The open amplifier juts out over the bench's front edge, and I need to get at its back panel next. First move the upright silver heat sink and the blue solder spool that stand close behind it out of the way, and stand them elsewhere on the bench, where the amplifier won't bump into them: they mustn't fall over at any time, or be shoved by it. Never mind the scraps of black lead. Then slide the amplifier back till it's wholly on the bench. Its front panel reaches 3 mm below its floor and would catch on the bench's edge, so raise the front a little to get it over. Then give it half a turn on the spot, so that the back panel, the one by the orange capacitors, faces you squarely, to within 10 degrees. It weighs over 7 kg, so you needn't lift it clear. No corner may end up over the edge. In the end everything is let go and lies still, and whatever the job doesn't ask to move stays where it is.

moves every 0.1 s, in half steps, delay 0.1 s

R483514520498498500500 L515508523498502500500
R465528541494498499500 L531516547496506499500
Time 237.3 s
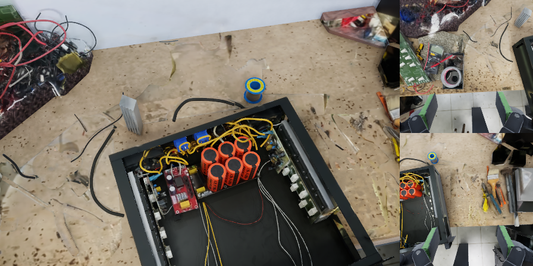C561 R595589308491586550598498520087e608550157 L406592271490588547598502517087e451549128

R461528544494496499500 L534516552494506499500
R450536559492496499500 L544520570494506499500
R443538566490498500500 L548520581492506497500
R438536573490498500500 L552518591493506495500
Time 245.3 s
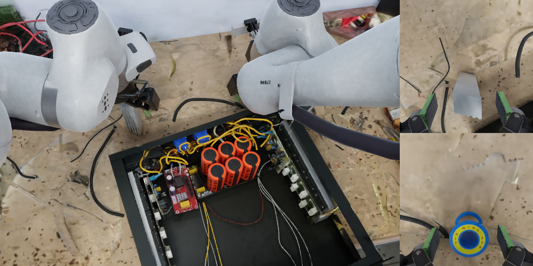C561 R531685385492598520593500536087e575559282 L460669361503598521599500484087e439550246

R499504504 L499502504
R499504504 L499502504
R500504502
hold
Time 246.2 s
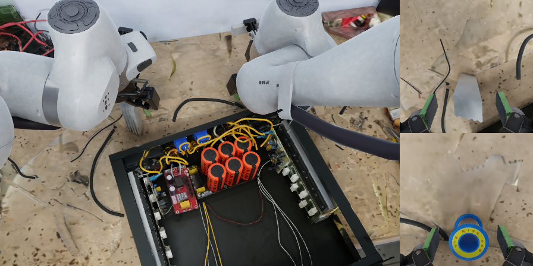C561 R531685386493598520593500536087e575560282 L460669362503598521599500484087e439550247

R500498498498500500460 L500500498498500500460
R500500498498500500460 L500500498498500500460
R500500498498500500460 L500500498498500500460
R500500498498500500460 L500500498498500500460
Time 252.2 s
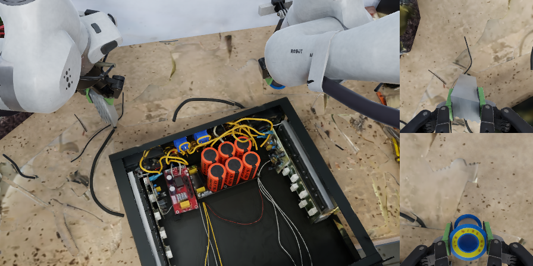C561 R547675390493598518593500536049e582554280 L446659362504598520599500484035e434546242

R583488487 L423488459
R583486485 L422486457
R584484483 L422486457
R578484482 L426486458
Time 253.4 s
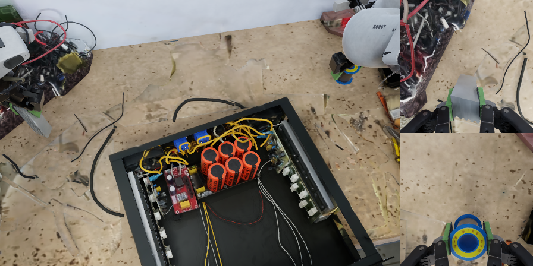C561 R588676394493598519593500536049e598553281 L409661355504598520599500484035e422543238

R509530479 L496530477
R499530484 L503526482
R496530487 L504526486
R496526489 L504524488
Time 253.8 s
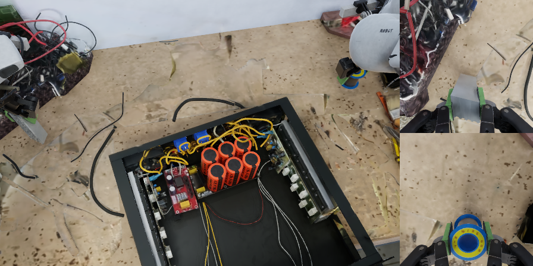C561 R591679393493598518593500536049e599554282 L407664353504598520599500484035e421544238

R495522491 L504522490
R495518491 L502518490
R495516491 L502516490
R497516493 L502516490
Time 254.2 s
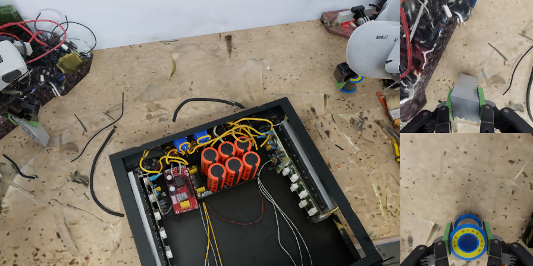C561 R591683393493598518593500536049e599555283 L407667353504598520599499484035e420545239

R497518493 L502518490
R497514493 L502514490
R497508493 L502510488
R497504493 L502506488
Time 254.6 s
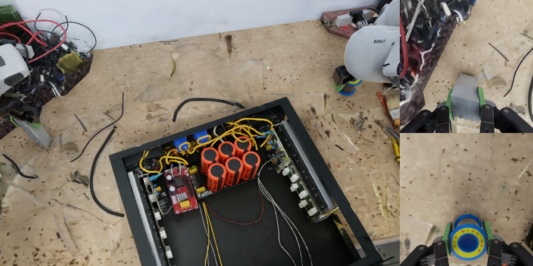C561 R591685392493598518593500536049e599556284 L407669353504598520599499484035e420546240

R497504493 L502502488
R497504493 L502502488
R497504493 L502502488
R497504493 L502502488
R497504491 L502502488
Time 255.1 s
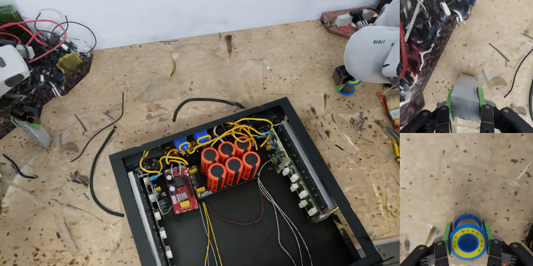C561 R591685393493598519593500536049e599556284 L407669353504598521599499484035e420546240

R497504491 L502502488
R498504489 L502502488
R498504489 L500502490
R498502489 L500502490
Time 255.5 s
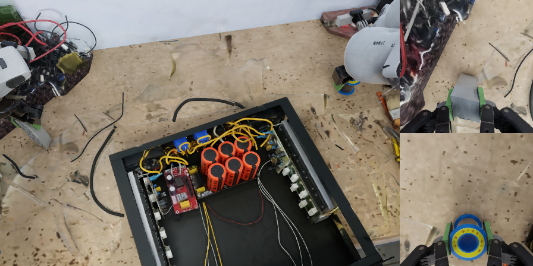C561 R591685393493598520593500536049e600556284 L407669353503598521599500484035e421545240

R498502489 L499502492
R498502489 L501502496
R498502489 L500500498
R498502489
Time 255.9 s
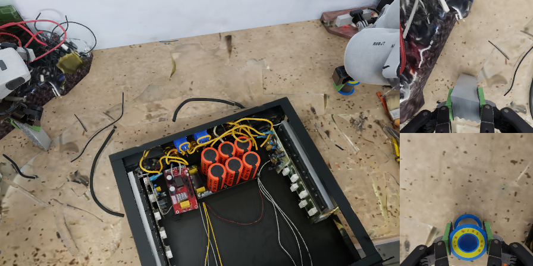C561 R591685393493598520593500536049e600556284 L407669352503598521599500484035e421545240

R500502490
R499502492
R499502492
R501502494498500500539 L500500498498500500540
R501502496498500500539 L500500498498500500540
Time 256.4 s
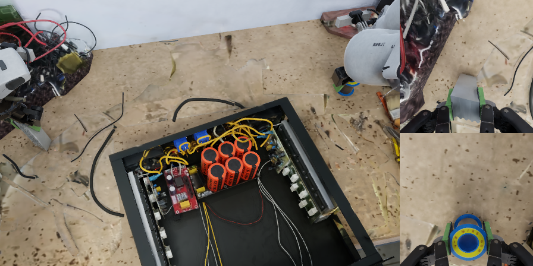C561 R590685392493598520593500536049e600556283 L407669352503598521599500484035e421545240

R502502498500500500539 L500500498500500500540
R503498505502500500530 L499498504502498500540
R505486519504502501517 L499496508502498500531
R504482525506502501500 L499496508502498500519
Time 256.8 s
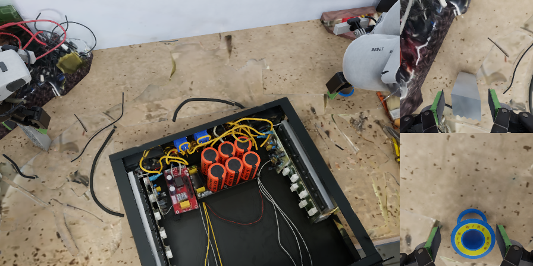C561 R590688389492598517593501536085e600556283 L407670351503598519599500484074e421545240

R504482525 L499496508502498500507
R501486520 L499496508
R500492512 L499496508
R499498506 L499496508
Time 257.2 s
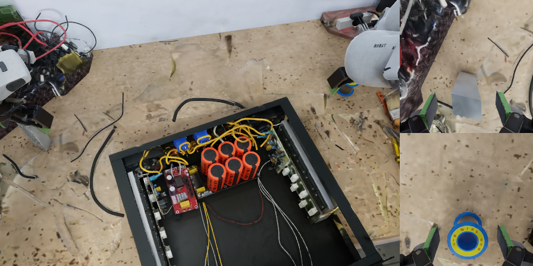C561 R591685391492598519593500536087e600556283 L407670351503598519599500484087e421545240

L499496506
L499498504
hold
hold
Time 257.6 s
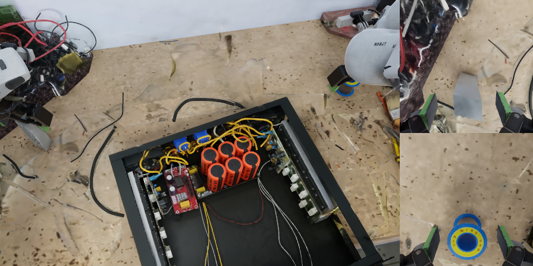C561 R590685392492598519593500536087e600556283 L407669351503598520599500484087e421545239

R501478494 L499476496
R504454488 L498448489
R505424483 L497418483
R508402473 L498398471
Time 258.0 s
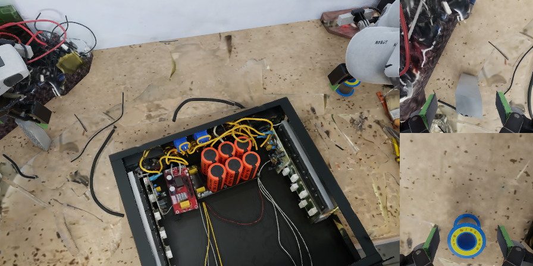C561 R591683393492598520593500535087e600554282 L407666352503598521599501485087e421544238

R508390463 L507390455
R508388453 L517390442
R503398444 L540416427
R498412437 L560440418
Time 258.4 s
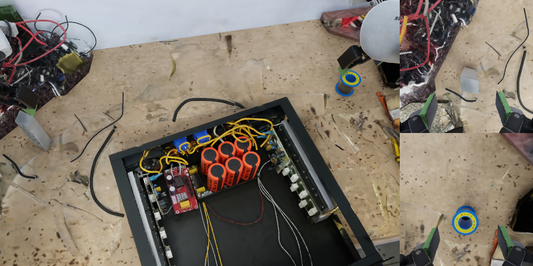C561 R591667392492598521594500535087e600547276 L407650350501598522599502485087e424537230

R494424434 L572462414
R488434425 L581476412495500495500
R481438418 L583480412495500495500
R477438413 L583482414494500497500
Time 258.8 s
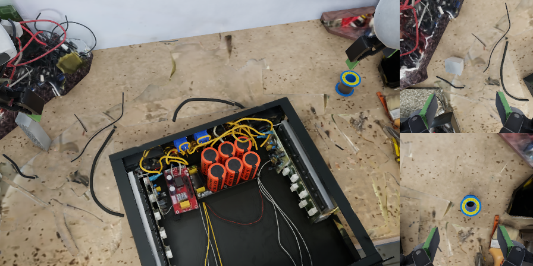C561 R590655386492598520593500536087e599539267 L416643341502598521599501485087e429531220

R483454426 L562486431
R482454422496502497500 L562488431492496497500
R479456418494502497500 L562490429488492496500
R471452412492504497500 L571492422485490496500
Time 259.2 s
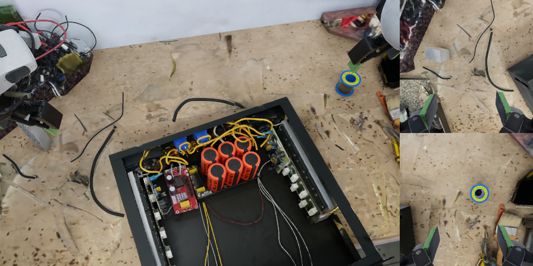C561 R587648377492598520593500538087e598533258 L425640332502598520599501486087e433527212

R477462427494504497500 L559492436486492496500
R476466419491504494500 L561492433484490497500
R476472411485506492500 L562494429478486497500
R473476401481506491500 L571496422474482496500
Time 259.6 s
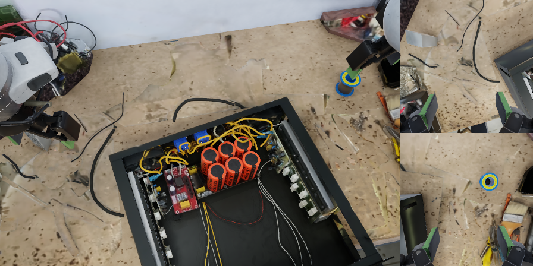C561 R582642368492598516592501538087e597529250 L434640324502599513600499492087e435526208

R484480424485504490500 L554498440480488497500
R486486421484504487500 L556498440480486497500
R489492415478504484500 L559498433476484496500
R487496405475504482500 L569498424473480494500
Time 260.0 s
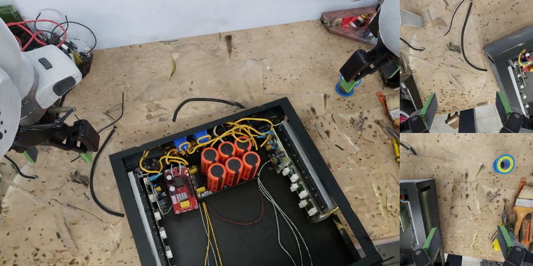C561 R577640357493600506593504538087e595527244 L443640316502600503600498500087e437525205

R484496400473504479500 L575496421471480493500
R484496400473502477500 L579492423470480495500
R487494401473502477500 L577492425472480496500
R489494403474502476500 L578490427472480496500
